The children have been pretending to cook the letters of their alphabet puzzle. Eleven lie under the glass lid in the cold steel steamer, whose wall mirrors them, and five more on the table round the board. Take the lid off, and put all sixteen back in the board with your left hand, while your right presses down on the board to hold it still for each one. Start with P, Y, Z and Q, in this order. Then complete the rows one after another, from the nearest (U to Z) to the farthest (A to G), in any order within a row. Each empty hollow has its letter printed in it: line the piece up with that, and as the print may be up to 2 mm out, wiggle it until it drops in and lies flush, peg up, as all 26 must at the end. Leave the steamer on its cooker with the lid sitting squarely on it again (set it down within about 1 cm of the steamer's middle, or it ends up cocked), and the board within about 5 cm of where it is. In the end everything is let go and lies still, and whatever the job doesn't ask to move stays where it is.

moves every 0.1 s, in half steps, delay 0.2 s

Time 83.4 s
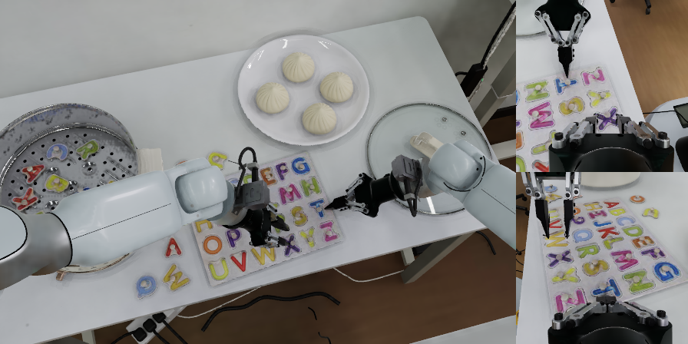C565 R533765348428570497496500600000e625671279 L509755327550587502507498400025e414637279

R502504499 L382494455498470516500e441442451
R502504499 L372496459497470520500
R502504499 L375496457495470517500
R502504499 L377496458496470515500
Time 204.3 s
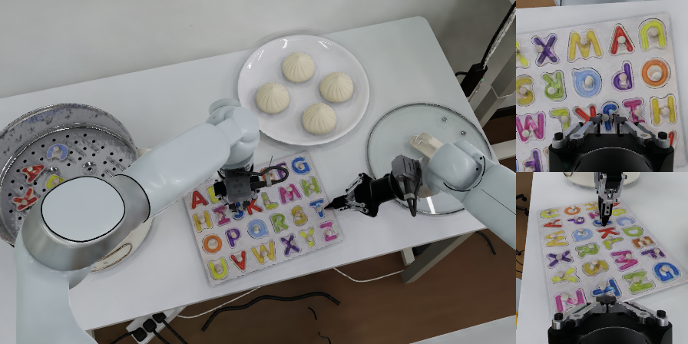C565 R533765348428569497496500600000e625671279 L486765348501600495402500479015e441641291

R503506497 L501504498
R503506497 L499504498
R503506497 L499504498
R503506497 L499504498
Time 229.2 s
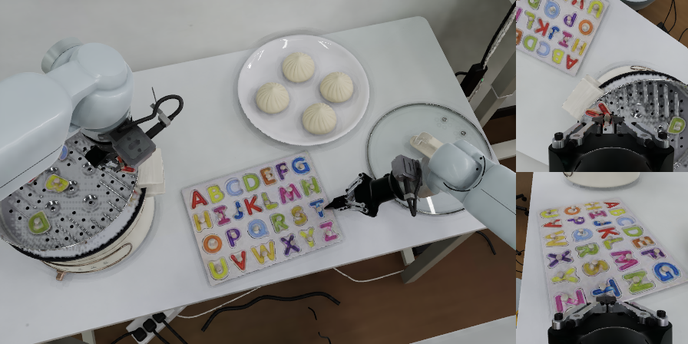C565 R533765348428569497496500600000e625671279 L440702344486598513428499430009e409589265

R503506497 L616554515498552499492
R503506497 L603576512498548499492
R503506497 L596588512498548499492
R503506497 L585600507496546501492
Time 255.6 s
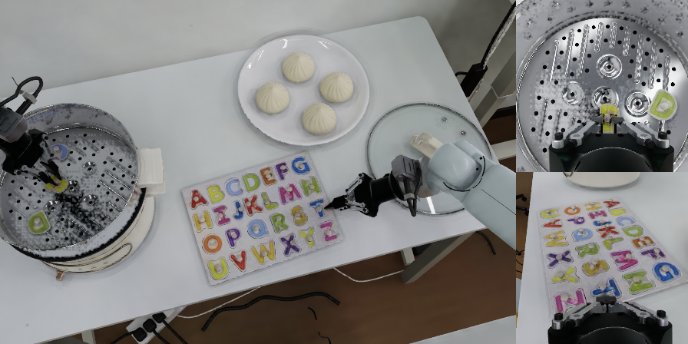C565 R533765348428569497496500600000e625671279 L399730347518598491454500411009e404624273

R503506497 L499404504502476499493
R503506497 L509378507504462499493
R503506497 L517372505504452501493
R503506497 L566412510504448501493
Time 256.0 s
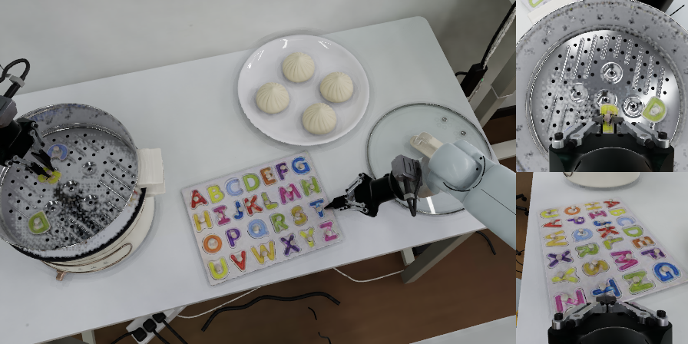C565 R533765348428569497496500600000e625671279 L399717347519598493467500406009e401616269

R503506497 L605458512502446501493e501430475
R503506497 L623490505500448500493e509446488
R503506497 L611496503499446502493
R503506497 L607498504500446500493
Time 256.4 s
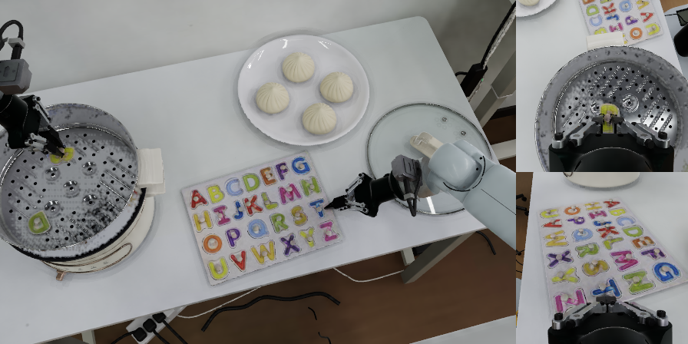C565 R533765348428569497496500600000e625671279 L413703350519598504508502400009e398603262

R503506497 L606498506502446501493
R503506497 L590496506501456502493
R503506497 L576494502500466500493e531468517
R503506497 L563498505500470500493e562430525
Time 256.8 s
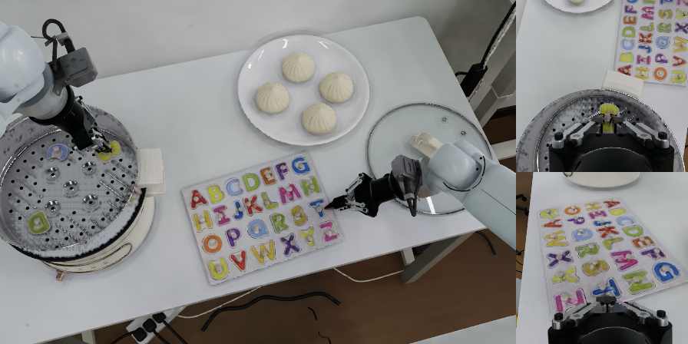C565 R533765348428569497496500600000e625671279 L432703352514598511548503412009e400598262

R503506497 L545502502499472504493
R503506497 L540506505500468506493
R503506497 L545512504500464506493e597434531
R503506497 L551520502498462506493e604448537
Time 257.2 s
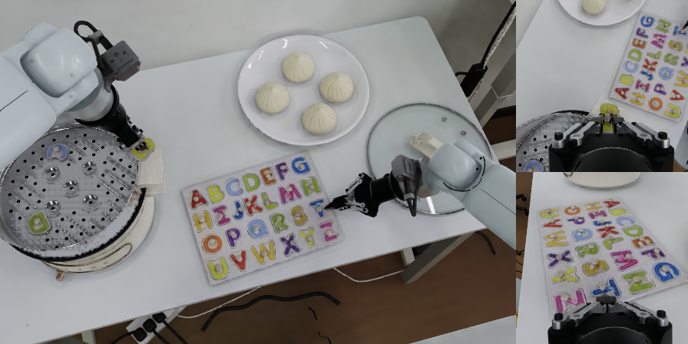C565 R533765348428569497496500600000e625671279 L446703354512598515567503426009e411588267

R503506497 L548526505498460506493
R503506497 L550544506499456504493
R503506497 L555558505499452504493
R503506497 L550584499497448503493
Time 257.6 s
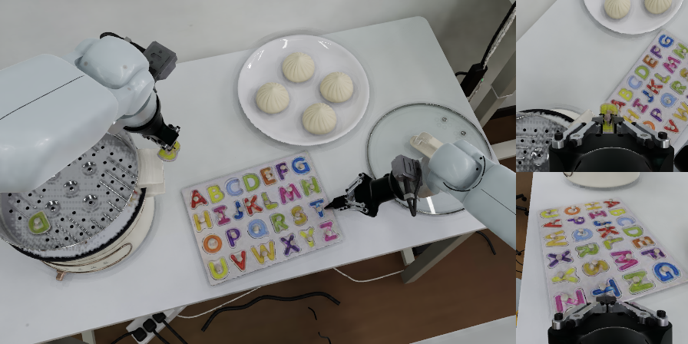C565 R533765348428569497496500600000e625671279 L457708356505598517587504450009e429581274

R503506497 L546594500499446502493
R503506497 L531590500499454502493e505580543
R503506497 L521580499498462501493e452614530
R503506497 L529590502499456498493
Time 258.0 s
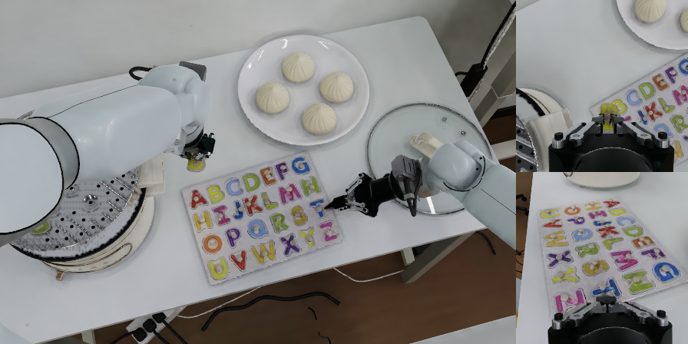C565 R533765348428569497496500600000e625671279 L467724356496598517599507486009e438590283

R503506497 L537604502497452495493
R503506497 L535618493495454495493e479674515
R503506497 L519622497497454495493
R503506497 L509600498499468498493
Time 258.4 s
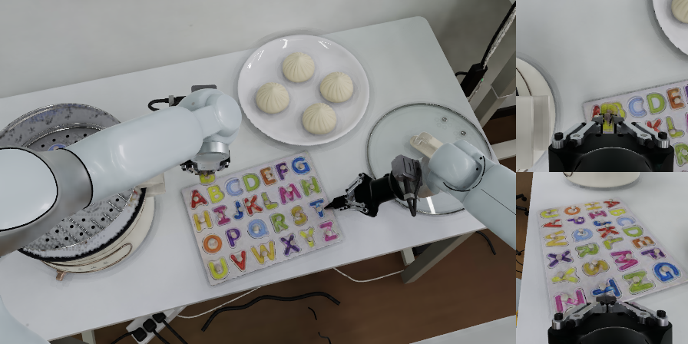C565 R533765348428569497496500600000e625671279 L470739357489598515599509513009e430614288

R503506497 L504574499500482500493
R503506497 L499542504500492500493e497566489
R503506497 L498528499e484562483
R503506497 L503514497
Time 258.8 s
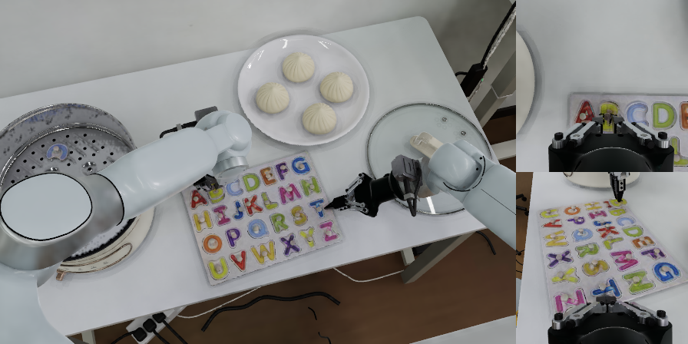C565 R533765348428569497496500600000e625671279 L472760357487598512593508535009e433636289

R503506497 L502504499
R503506497
R503506497
R503506497
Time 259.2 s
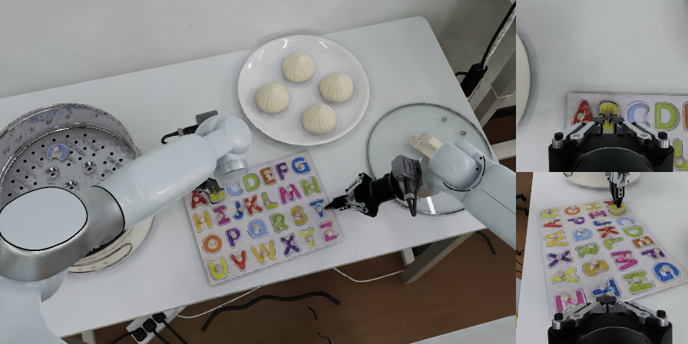C565 R533765348428569497496500600000e625671279 L472762357488599511593508536009e431644287

R503506497
R503506497
R503506497
R503506497
R503506497
R503506497
R503506497
R503506497
R503506497 L500500500500498500493
R503506497 L500502500
R503506497 L500504500500496500493e492530490
R503506497 L500506500499494498493e493536488
R503506497 L505510497497496495493
R503506497 L500504500
R503506497 L500502500
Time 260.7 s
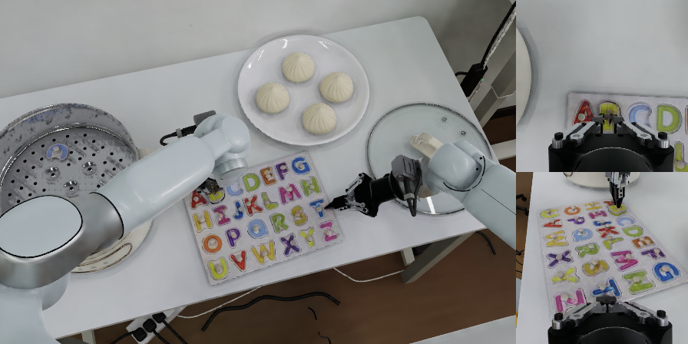C565 R533765348428569497496500600000e625671279 L472763357488599510592508538009e430647286

R503506497 L502502501e499516496
R503506497 L502504501e498518493
R503506497 L502504499
R503506497 L500502500
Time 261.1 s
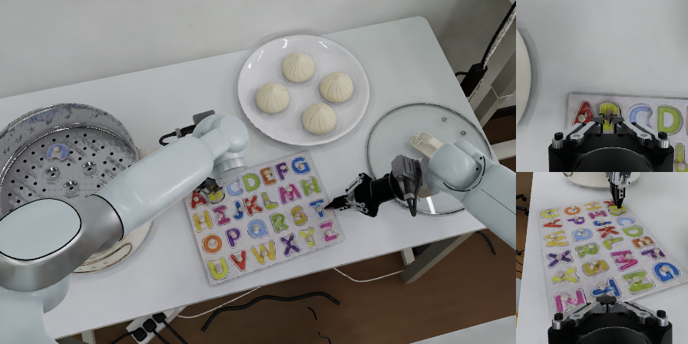C565 R533765348428569497496500600000e625671279 L472763357488599510592507538009e430649286

R503506497
R503506497 L497500503
R503506497 L498500506
R503506497 L501500502
R503506497 L504502501
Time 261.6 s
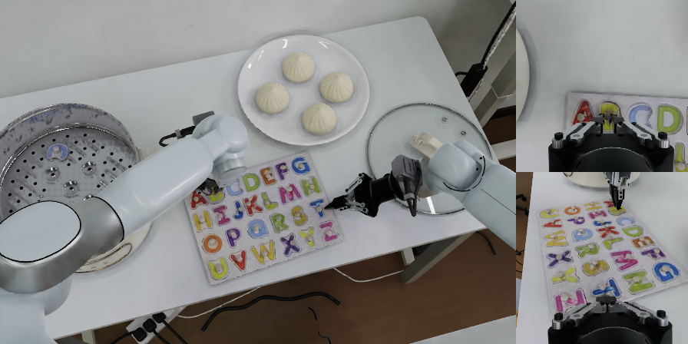C565 R533765348428569497496500600000e625671279 L472764357489599510592507538009e430650285

R503506497 L501502502504500501493
R503506497 L499502502504500499493
R503506497 L500502500505500497493
R503506497 L502502499
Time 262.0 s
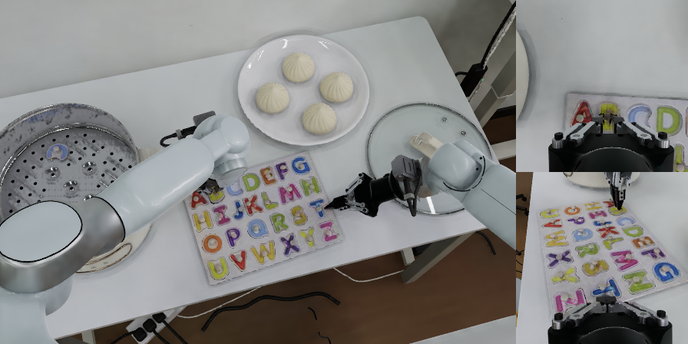C565 R533765348428569497496499600000e625671279 L472764357488599511592507539009e430650285

R503506497 L501502498505500497493
R503506497 L500502500507500498493
R503506497
R503506497
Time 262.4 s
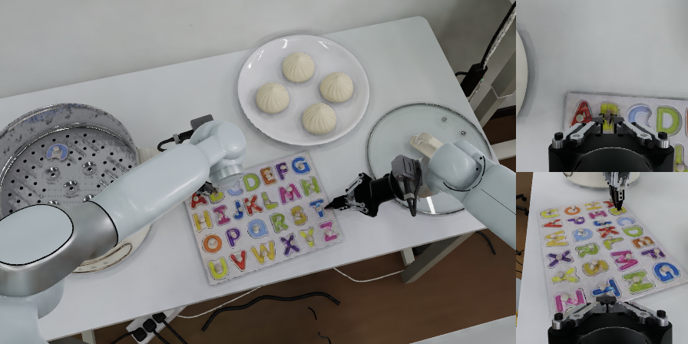C565 R533765348428569497496499600000e625671279 L472765357490599514592503539009e428650284

R503506497
R503506497
R503506497
R503506497
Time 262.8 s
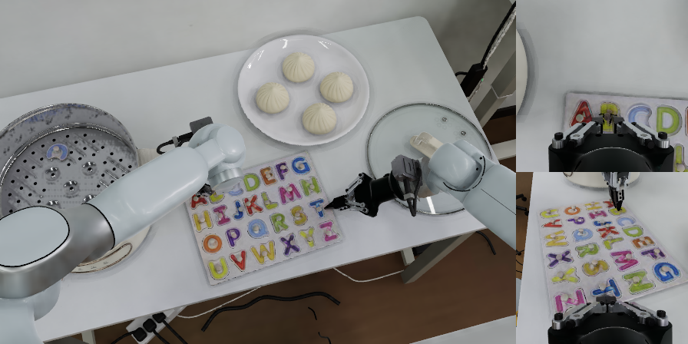C565 R533765348428569497496499600000e625671279 L472765357490598515592503539009e427650284

R503506497
R503506497
R503506497
R503506497
R503506497
R503506497
R503506497
R503506497 L500500500500500500518
R503506497 L500500500500500500518
R503506497 L500500500500500500514
R503506497
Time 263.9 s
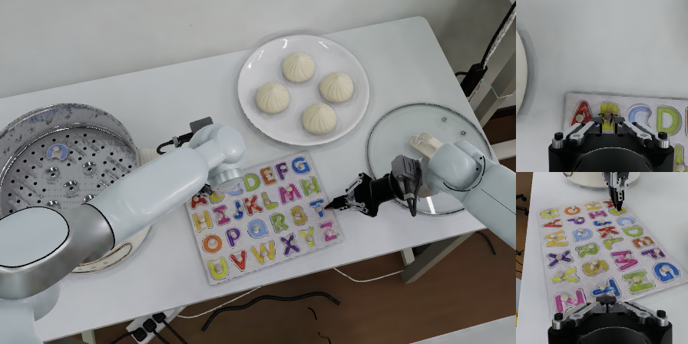C565 R533765348428569497496499600000e625671279 L472765357490598515592503539016e427650284

R503506497
R503506497
R503506497
R503506497 L500486500
R503506497 L500472500
R503506497 L499434504502506499500
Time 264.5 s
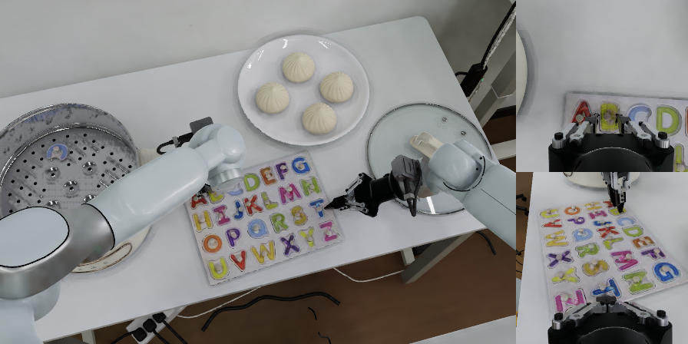C565 R533765348428569497496499600000e625671279 L472765357490598515592503539025e426650283

R503506497 L500404506502514499500
R503506497 L496378507504522501500
R503506497 L496368507506526502500
R503506497 L482366505506530500500
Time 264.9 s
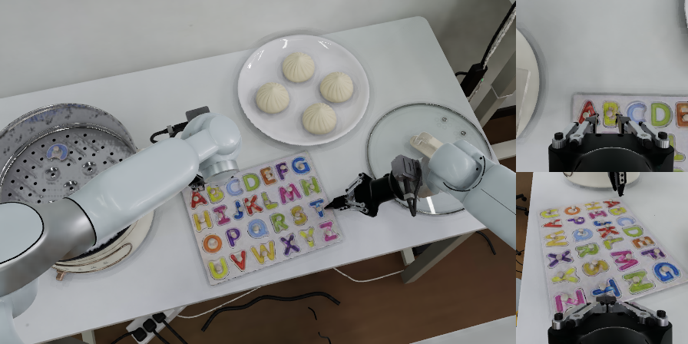C565 R533765348428569497496499600000e625671279 L471752356491598516594503533025e421643282

R503506497 L471366507506534500500
R503506497 L462374508508534500500
R503506497 L464380509508534500500
R503506497 L461408506506528500500
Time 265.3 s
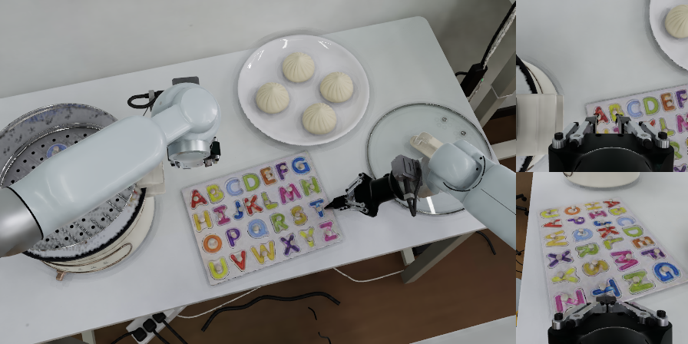C565 R533765348428569497496499600000e625671279 L467726357495598521599502512025e411627278

R503506497 L459428507506524500500e509334474
R503506497 L438444506505522504500e540310474
R503506497 L417446508507522506500
R503506497 L398458507507526506500
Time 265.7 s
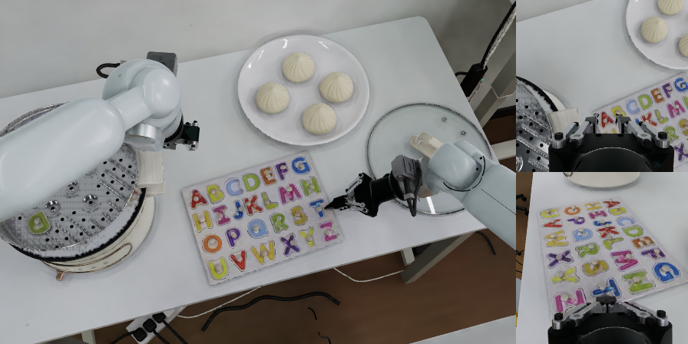C565 R533765348428569497496499600000e625671279 L461710358504597525600499491025e407606271

R503506497 L391470505505530504500e516424465
R503506497 L378480508505532504500e487468465
R503506497 L369488510506534502500
R503506497 L364496511505534497500
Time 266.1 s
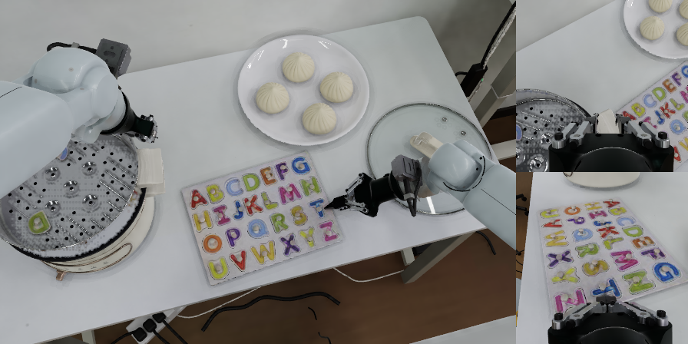C565 R533765348428569497496499600000e625671279 L444703359508596528595501469025e411585265

R503506497 L364498511505534495500e482514491
R503506497 L360500511505532497500e491520504
R503506497 L354500510504532499500
R503506497 L362514512505530497500
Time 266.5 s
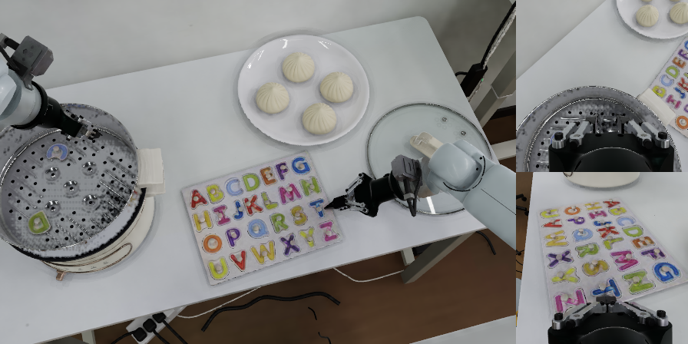C565 R533765348428569497496499600000e625671279 L419702360519594528582500443025e405588261

R503506497 L362530512504526499500
R503506497 L413570507502522501500
R503506497 L457602507504518501500
R503506497 L496598501501514498500
